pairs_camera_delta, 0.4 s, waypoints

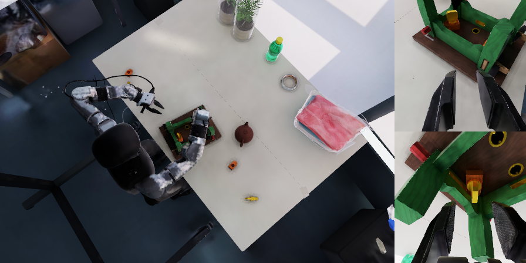R 18 -38 1223, 5 10 99, -98 -19 6, 40. L -166 -96 1223, 81 45 38, -38 89 -23, 23. Camera 1257, -1 -26 -97

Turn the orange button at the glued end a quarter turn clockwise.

R: position x=-2 y=+1 z=+29 rotation rx=+0.5 ry=-0.1 rz=-0.5 grip=+1 | L: position x=+0 y=+0 z=+0 rotation rx=-0.1 ry=+0.0 rz=-0.1 grip=+1
